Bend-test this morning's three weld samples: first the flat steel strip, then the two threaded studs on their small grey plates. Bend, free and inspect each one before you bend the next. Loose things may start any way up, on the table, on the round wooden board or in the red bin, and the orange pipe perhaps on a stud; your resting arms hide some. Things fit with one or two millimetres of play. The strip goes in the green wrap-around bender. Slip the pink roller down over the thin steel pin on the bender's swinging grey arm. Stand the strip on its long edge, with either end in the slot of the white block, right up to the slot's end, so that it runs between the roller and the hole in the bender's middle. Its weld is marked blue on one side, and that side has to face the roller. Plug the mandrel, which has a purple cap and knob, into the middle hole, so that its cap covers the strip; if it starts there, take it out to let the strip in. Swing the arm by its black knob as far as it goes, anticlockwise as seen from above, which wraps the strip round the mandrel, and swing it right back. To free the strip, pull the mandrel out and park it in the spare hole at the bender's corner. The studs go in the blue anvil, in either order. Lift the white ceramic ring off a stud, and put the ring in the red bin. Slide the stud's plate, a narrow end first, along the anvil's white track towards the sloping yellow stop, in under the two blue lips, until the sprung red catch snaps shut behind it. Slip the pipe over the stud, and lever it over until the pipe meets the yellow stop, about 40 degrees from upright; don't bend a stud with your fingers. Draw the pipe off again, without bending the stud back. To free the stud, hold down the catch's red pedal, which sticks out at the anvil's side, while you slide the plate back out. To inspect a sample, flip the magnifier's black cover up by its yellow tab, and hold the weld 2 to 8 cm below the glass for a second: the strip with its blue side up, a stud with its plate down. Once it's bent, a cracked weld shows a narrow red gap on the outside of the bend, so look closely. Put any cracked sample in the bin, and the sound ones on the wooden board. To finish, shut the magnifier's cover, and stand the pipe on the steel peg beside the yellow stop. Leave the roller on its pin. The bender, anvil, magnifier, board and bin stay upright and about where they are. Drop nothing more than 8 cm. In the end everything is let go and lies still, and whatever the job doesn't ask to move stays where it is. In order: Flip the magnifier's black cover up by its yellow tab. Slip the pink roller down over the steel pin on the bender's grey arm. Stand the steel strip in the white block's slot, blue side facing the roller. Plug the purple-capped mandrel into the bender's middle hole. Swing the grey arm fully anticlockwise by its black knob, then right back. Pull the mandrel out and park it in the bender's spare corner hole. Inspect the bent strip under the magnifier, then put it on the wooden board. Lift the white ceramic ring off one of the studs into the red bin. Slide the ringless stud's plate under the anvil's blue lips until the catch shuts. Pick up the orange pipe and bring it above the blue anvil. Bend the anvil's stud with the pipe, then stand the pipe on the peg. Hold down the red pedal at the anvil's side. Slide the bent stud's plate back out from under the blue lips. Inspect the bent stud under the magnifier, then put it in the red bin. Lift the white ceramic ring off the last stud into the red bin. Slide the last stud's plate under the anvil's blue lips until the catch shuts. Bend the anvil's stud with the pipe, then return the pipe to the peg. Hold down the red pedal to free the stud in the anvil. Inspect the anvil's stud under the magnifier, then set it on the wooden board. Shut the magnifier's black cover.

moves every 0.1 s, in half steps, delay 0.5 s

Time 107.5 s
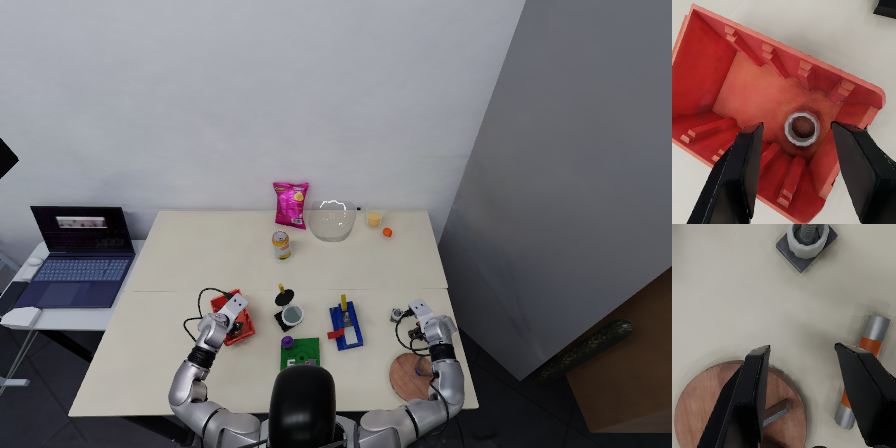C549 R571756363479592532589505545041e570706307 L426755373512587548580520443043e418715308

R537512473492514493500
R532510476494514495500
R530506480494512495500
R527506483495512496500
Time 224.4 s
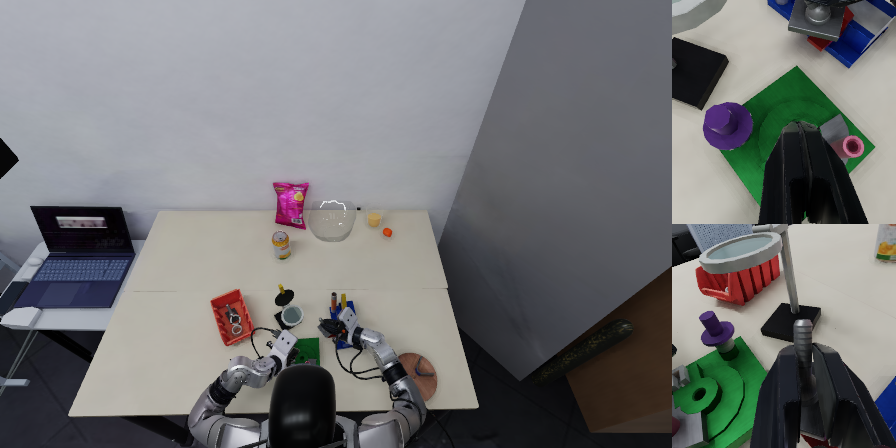C549 R494751369412524542546517587010e554736307 L477752348548566558581493442000e424734299

R459492515498496507490 L487490537505490504500
R468494514499496506490 L489498525502492503500
R474492512501496504490 L491498521502492503500
R477490512502498503490 L493496520502494503500
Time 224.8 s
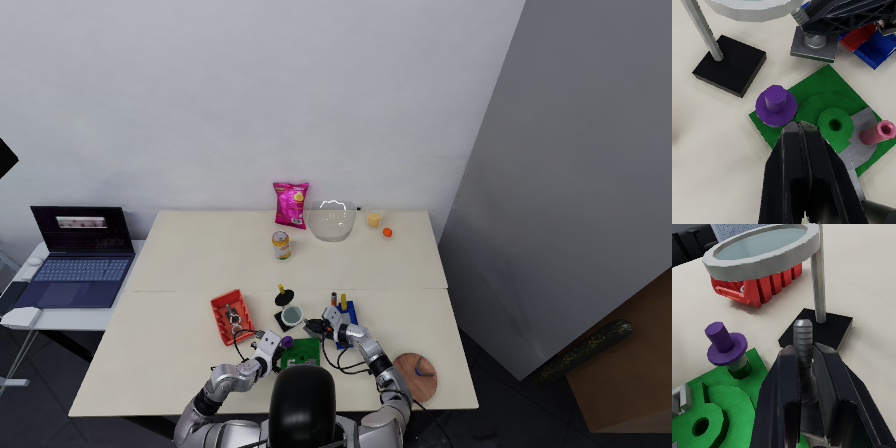C549 R483753370409525534539520590010e547736313 L468749349544562565585496447000e420732293

R477490509501498504490 L494496519
R476488508 L495496516501496502500
R477486509502496503490 L495498516501494502500
R479486508502496503490 L496496515503494500500
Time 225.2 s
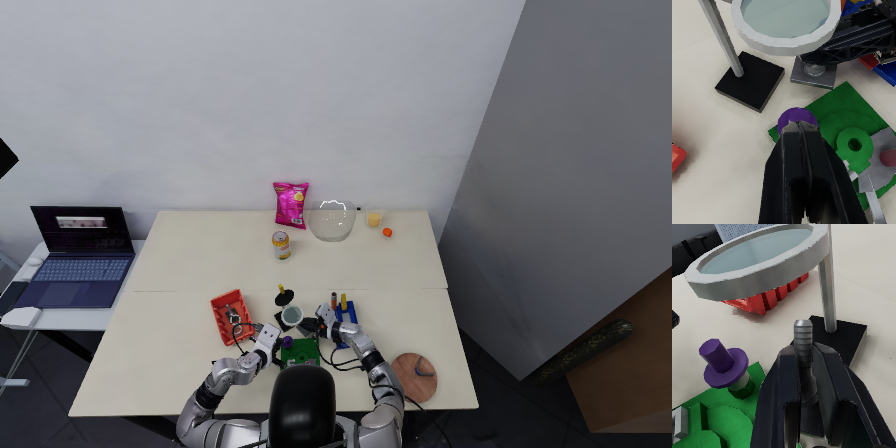C549 R477754371408523531536525590010e541736316 L466747355539561569587500451000e420731297

R482488506 L497498510
R488488504 L496498505
R490486503506498501490 L498496504
R490484503507496500490 L500496503
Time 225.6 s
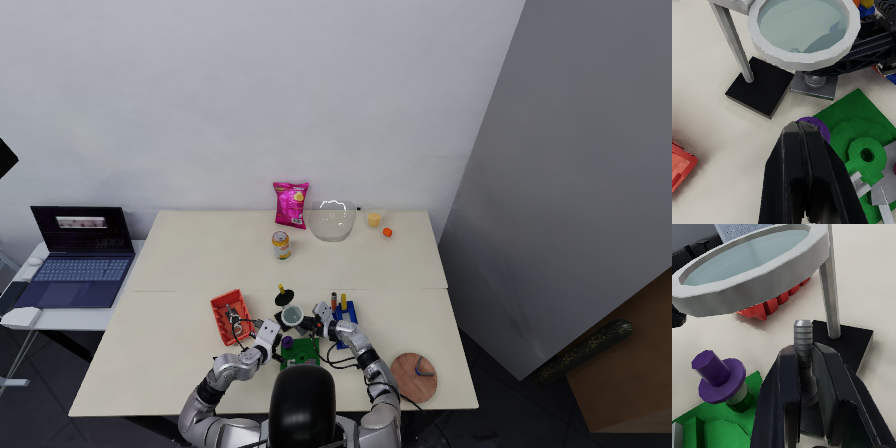C549 R475754372407522530536527589010e539736317 L465747358536561570588502453000e421731298

R490484503507496500490 L500496503
R490484503506496501490 L500496503
R493490500
R496494501
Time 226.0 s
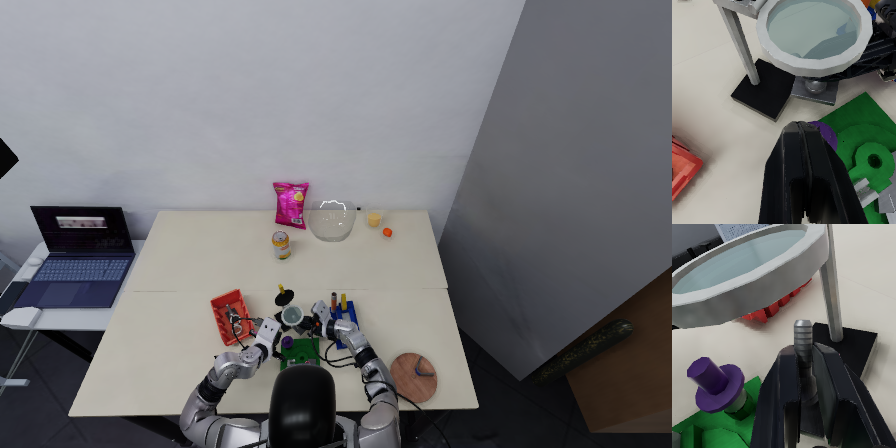C549 R473755373407521530535529589010e537735318 L464747359535561571589503454000e421731299

R497496500
R498496501
hold
hold
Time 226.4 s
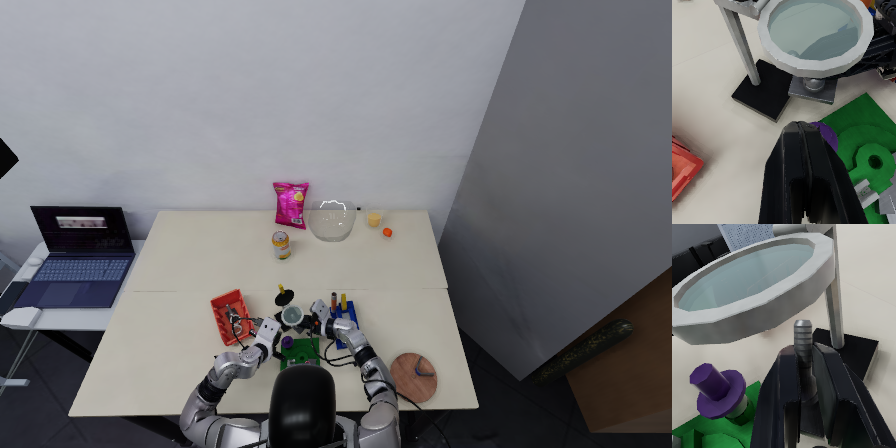C549 R473753373407521529534527590010e537735318 L464747359535561572589503455000e421731299

hold
hold
R492498499
R486496498
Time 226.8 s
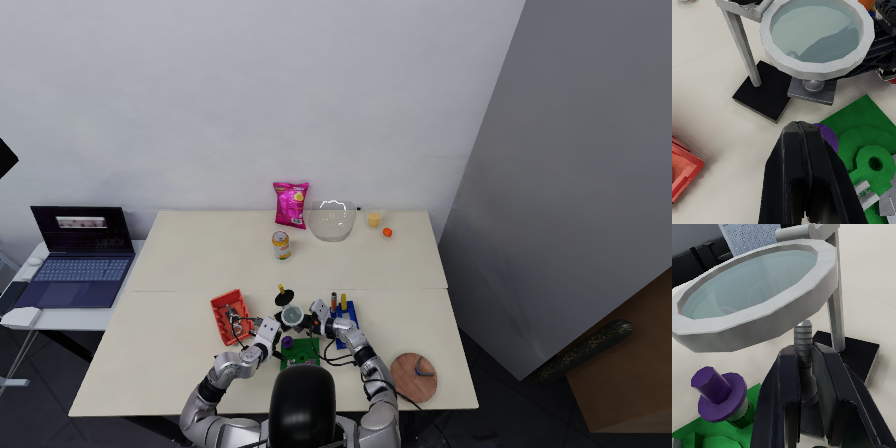C549 R472753373406520529534527590010e537734319 L464746359534560572589503455000e421731299

R489498498
R494498499
hold
hold
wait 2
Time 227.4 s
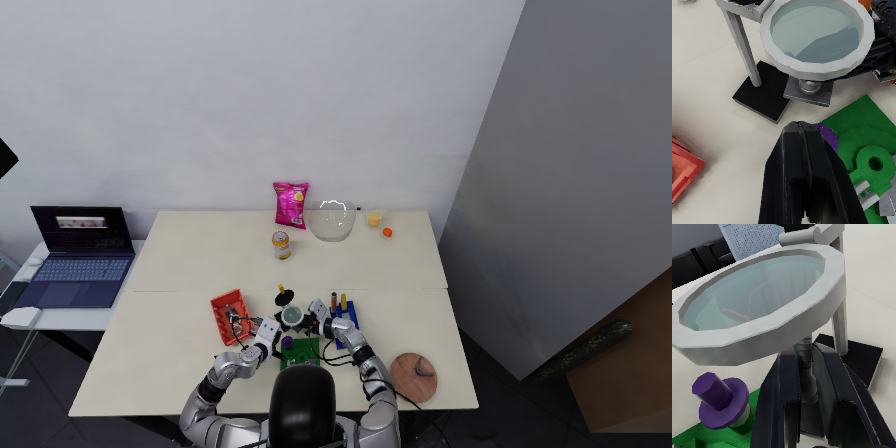C549 R471752373406520529533527590010e536734319 L464746359535560572589503455000e421731299

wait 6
R525500484499506496490
R551502468496510491490
R559498459494510492490
R556484459492512493490
R562478462494514495490
R568478460491516494490
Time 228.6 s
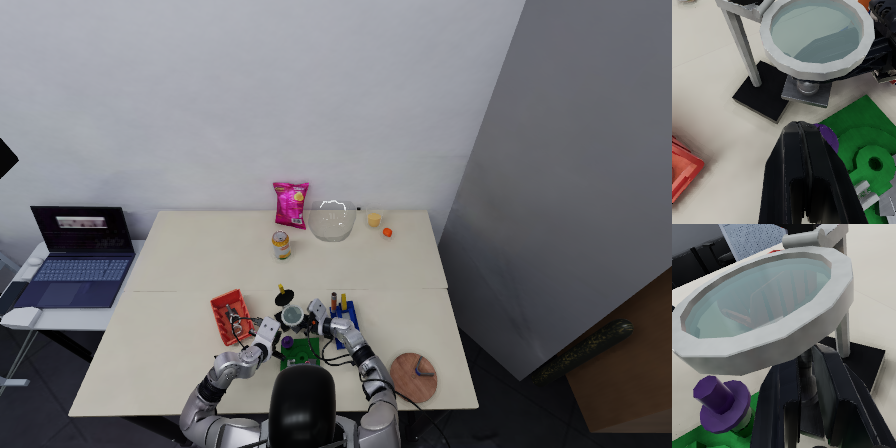C549 R471752373407521529534526590010e537735318 L464746359535560572589503455000e421731299

R547482473493512498490
R548478475496512498490
R560476474496516498490
R575474467494520495490
